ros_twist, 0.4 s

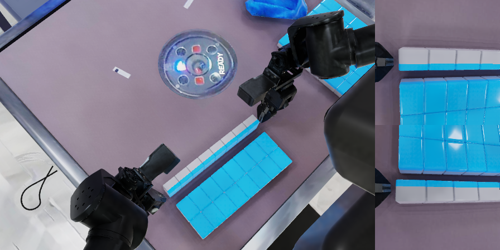R 275 -194 32, -16 32 -93, 98 -4 -18, 0. L 293 153 33, -18 -30 -93, -98 4 18, 0. Camera 138 199 972, 25 -23 -94, -67 -74 0

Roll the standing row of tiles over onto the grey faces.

right_twist: {linear: {x: 0.006, y: 0.000, z: -0.004}, angular: {x: 0.03, y: 0.72, z: -0.01}}
right_gripper: {position: 0.000}
left_twist: {linear: {x: 0.006, y: 0.001, z: -0.003}, angular: {x: 0.03, y: 0.74, z: -0.01}}
left_gripper: {position: 0.000}
